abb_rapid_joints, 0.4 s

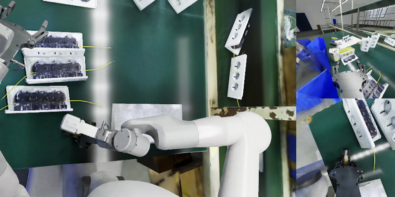R joints 74 17 -104 -116 105 46 -34, 195 118 16, -2 41 -91, 98 -18 -11, 16. L joints 2 11 -30 -126 0 48 -49, 465 311 223, 93 -29 -23, -30 -96 0, 70. Camera 257 251 851, 10 -40 -91, 14 -90 41
T_ROB_R: MoveAbsJ [74.2,16.6,-104.3,-116.1,105.5,46.5,-34.2], vmax, fine, tool0;
T_ROB_R: g_MoveTo 16.4;
T_ROB_L: MoveAbsJ [2.2,10.7,-29.8,-125.6,-0.4,48.0,-49.4], vmax, fine, tool0;
T_ROB_L: g_MoveTo 70.4;

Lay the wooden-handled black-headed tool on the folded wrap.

T_ROB_R: MoveAbsJ [76.4,17.2,-101.9,-118.2,110.2,47.7,-36.3], vmax, fine, tool0;
T_ROB_R: g_MoveTo 0.0;
